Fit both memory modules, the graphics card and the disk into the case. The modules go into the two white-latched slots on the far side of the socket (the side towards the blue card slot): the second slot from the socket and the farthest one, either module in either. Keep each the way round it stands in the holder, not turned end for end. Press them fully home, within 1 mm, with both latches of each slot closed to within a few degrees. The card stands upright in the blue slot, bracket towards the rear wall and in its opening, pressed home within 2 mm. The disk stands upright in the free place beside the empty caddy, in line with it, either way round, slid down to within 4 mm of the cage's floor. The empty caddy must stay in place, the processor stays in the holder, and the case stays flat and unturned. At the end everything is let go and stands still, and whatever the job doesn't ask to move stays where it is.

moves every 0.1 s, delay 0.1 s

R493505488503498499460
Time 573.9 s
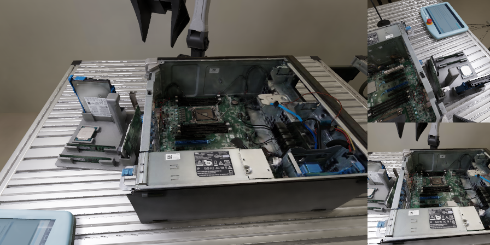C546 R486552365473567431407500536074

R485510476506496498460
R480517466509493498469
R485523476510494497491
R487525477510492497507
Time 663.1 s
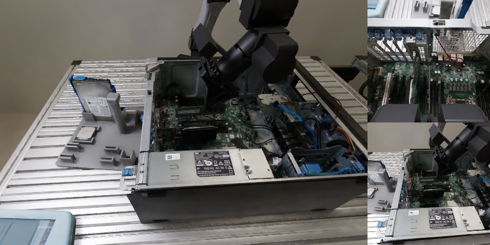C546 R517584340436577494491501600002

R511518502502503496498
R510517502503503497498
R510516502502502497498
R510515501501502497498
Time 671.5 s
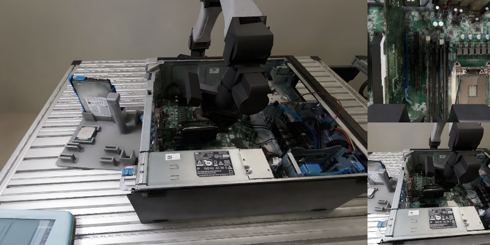C546 R530604342472596504494494600015

R504485499496499498500
R503484500496499499500
R503484499496499499500
R502484499496499499500
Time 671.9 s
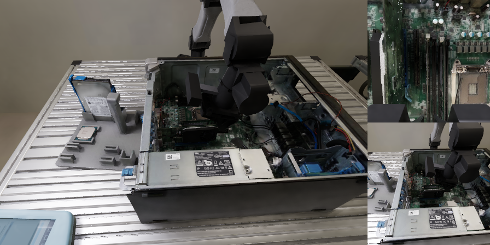C546 R531604342472596504494494600015

R502485499496499500500
R502485499496499500500
R502485499496499500500
R502485499496499500500
R502487499497499500500
R502493501
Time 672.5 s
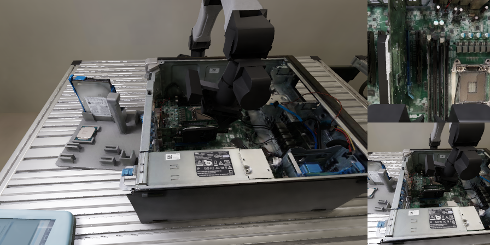C546 R531600342473596500494498600015

hold
R500502501
R499502501
R499502501
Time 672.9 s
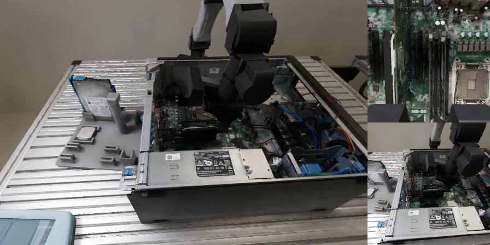C546 R531600341473596500494499600015

R499502501
R499502501
R499502501
R499502501
R499502501
R499502501
R499502501500500500485
R499502501500500500485
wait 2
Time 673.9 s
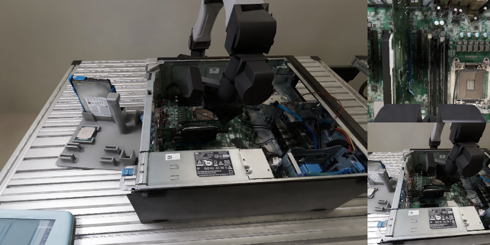C546 R531600342473596500493498600000

hold
hold
R499504501
R500506501501500501500
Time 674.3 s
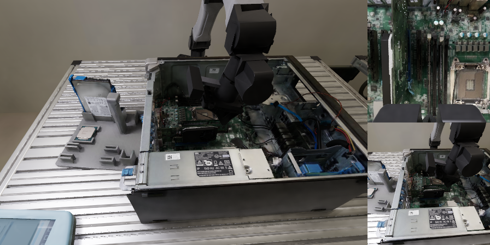C546 R531600342473596500493498600000

R499509503
R499512503
R499516505
R499521506
